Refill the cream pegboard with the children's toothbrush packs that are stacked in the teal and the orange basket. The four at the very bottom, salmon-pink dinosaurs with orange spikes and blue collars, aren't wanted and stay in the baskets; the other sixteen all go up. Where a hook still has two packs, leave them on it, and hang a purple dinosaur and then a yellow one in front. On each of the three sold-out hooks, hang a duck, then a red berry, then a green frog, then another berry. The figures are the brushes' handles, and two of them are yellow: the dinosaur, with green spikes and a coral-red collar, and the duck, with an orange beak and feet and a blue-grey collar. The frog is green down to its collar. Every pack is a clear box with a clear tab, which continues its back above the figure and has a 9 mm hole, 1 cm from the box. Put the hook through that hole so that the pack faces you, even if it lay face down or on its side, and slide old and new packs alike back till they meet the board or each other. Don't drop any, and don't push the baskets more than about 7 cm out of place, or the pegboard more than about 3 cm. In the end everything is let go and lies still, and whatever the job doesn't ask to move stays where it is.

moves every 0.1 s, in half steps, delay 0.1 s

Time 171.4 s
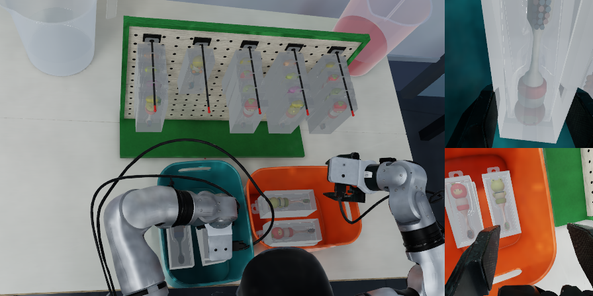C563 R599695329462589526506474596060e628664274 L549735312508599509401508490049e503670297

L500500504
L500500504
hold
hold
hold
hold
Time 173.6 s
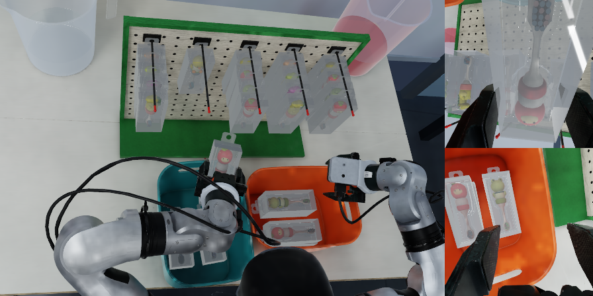C563 R599695329462589526506474596060e628664274 L542680327516552584402502517049e489651280

L479472516560498499490e483544513
L479474512558496497490e483550515
L477470508557496493490
L477464506557496491490
L477472508547494490490
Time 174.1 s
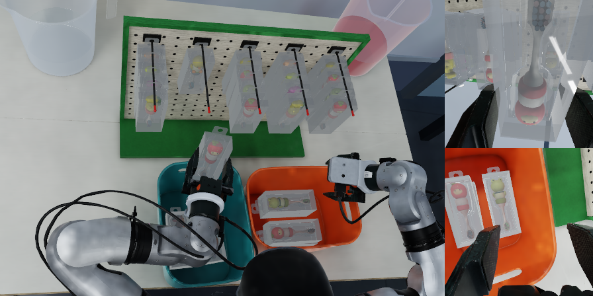C563 R599695329462589526506474596060e628664274 L537677330513513598401497514049e485660282

L479476512541492491490
L486482525527488494490
L491490533516484497490
L496494526506490499490
L495496512504494500490
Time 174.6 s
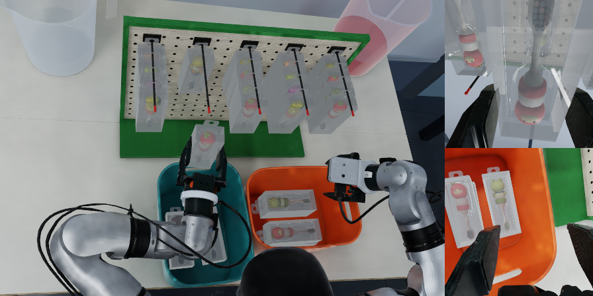C563 R599695329462589526506474596060e628664274 L533674335505492600400499505049e485666285

L496496502
hold
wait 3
L500502506
L497504512
L497504518
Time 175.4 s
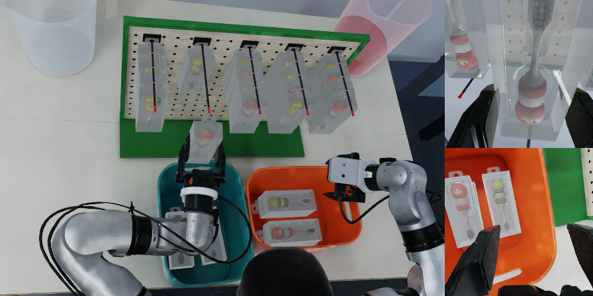C563 R599695329462589526506474596060e628664274 L532674337503491600400499503049e486667286

L498502522
L498500524
L498502526
L495504532
L495504538
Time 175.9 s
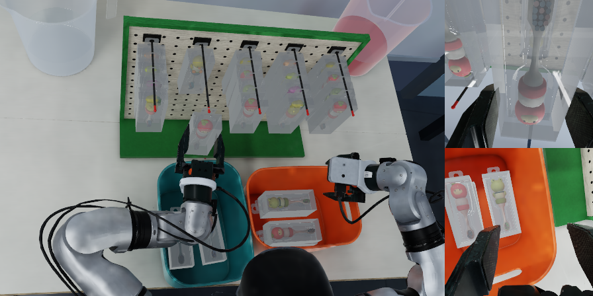C563 R599695329462589526506474596060e628664274 L532674341504490599400498504049e486668286

L491504555496496498490
L490504573496494498490
L487500583496490498490
L485498587498488496490
L485496587498488496490
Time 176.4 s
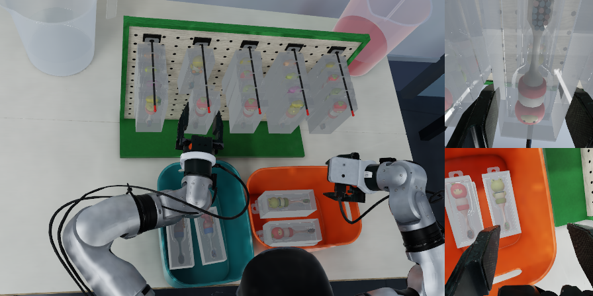C563 R599695329462589526506474596060e628664274 L531675355501491600400498501049e490669290

L485494587500490496490
L487494565500494498490
L489494541
L490494519
L493494509
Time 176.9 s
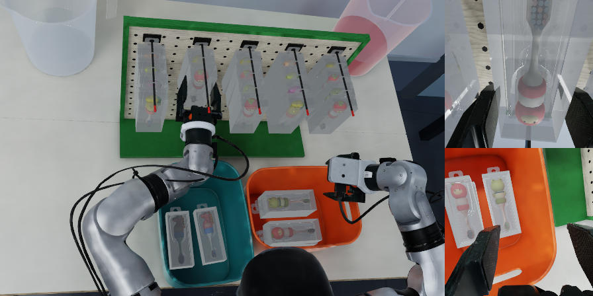C563 R599695329462589526506474596060e628664274 L530676368497491600400498497049e495671294

L498494504
L498494502
L498494502
L498492502
L498494502
L498494500
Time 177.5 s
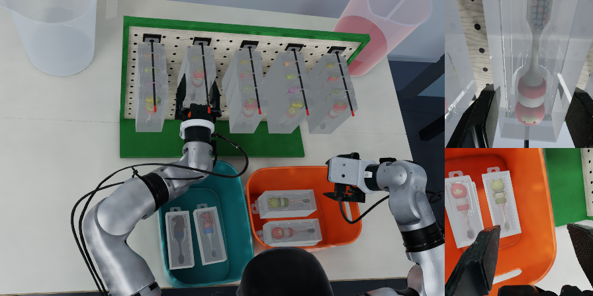C563 R599695329462589526506474596060e628664274 L529676369497492600400499496049e496671294

L498494500
L500494500
L500494500
L500494500
L500496500
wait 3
R472518496497492492500 L500498500500498500520
